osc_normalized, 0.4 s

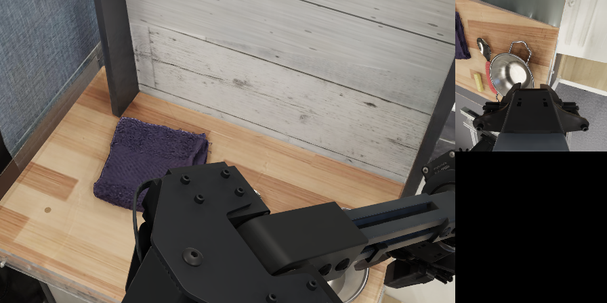R 311 -145 59, -7 42 -90, 11 -90 -43, 30. Camera 6 -132 600, 54 25 -81, 42 -91 0

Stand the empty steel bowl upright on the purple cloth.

[0.005, 0.015, -0.089, -0.002, -0.001, 0.000, -0.07]
